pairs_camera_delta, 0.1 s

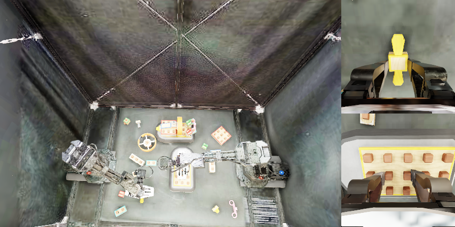R 68 310 1091, 3 45 89, -4 89 -45, 45. L -164 467 1110, 2 45 89, 100 2 -3, 31. Camera 1228, 0 -44 -90

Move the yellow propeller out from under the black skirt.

R: position x=-29 y=+11 z=+5 rotation rx=+0.1 ry=-1.1 rz=+0.0 grip=-45 | L: position x=-5 y=+1 z=+6 rotation rx=+0.5 ry=-0.7 rz=+0.8 grip=-31
